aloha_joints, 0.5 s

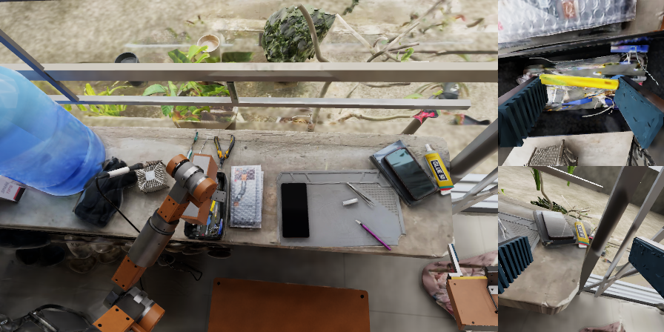R joints 70 -69 -83 -118 14 29 -8, 392 -401 143, 94 -1 -35, 10 -96 27, 88. L joints -116 -94 123 -93 -11 116 58, 487 238 72, 1 1 -100, -100 8 -1, 59. Camera 304 33 870, 34 12 -93, 8 -99 -10
[-2.019, -1.639, 2.147, -1.620, -0.196, 2.023, 1.009, 0.67, 1.215, -1.206, -1.448, -2.064, 0.239, 0.505, -0.140, 1.00]

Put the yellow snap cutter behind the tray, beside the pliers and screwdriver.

[-2.251, -1.665, 2.016, -1.161, -0.177, 1.761, 1.156, 0.62, 1.211, -1.203, -1.448, -2.058, 0.239, 0.496, -0.139, 1.00]
